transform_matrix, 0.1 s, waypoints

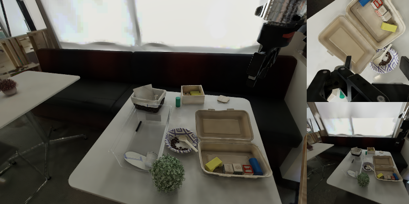R 327 -73 338, 9 4 -100, 16 99 5, 79. Camera 274 464 589, 56 -61 -56, -77 -63 -8
matrix: -0.983 0.159 0.087 0.327 0.162 0.986 0.038 -0.073 -0.080 0.051 -0.995 0.338; gripper: 0.079

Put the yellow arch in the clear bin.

matrix: -0.995 -0.077 0.068 0.335 -0.075 0.997 0.027 -0.054 -0.070 0.022 -0.997 0.297; gripper: 0.076
